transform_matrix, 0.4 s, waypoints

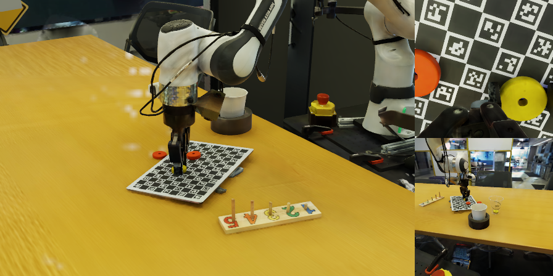R 684 86 26, -1 0 -100, 51 86 0, 38. Camera 1057 1198 614, -34 -85 -40, -93 37 0
matrix: -0.860 0.510 -0.006 0.684 0.510 0.860 0.002 0.086 0.006 -0.001 -1.000 0.026; gripper: 0.038

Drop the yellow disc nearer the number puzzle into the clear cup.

matrix: -0.860 0.510 -0.003 0.685 0.510 0.860 0.002 0.088 0.004 0.000 -1.000 0.039; gripper: 0.000
